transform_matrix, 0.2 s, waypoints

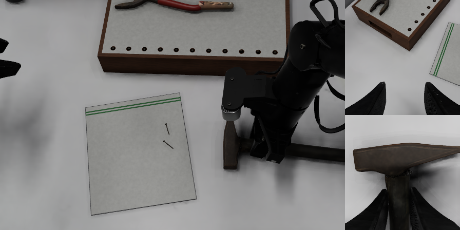R 298 -51 19, -20 28 -94, 97 -8 -24, 21. L 364 323 154, 43 -52 -74, -82 -57 -6, 39. Camera 3 3 707, 44 11 -89, 7 -99 -9
right matrix: 0.142 0.968 -0.205 0.298 0.957 -0.081 0.280 -0.051 0.255 -0.236 -0.938 0.019; gripper: 0.021
left matrix: 0.389 -0.817 0.426 0.364 -0.630 -0.574 -0.524 0.323 0.672 -0.064 -0.738 0.154; gripper: 0.039

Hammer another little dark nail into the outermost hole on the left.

right matrix: 0.138 0.970 -0.200 0.298 0.958 -0.079 0.277 -0.051 0.252 -0.230 -0.940 0.015; gripper: 0.000
left matrix: 0.389 -0.816 0.427 0.364 -0.629 -0.574 -0.524 0.323 0.673 -0.064 -0.737 0.154; gripper: 0.040
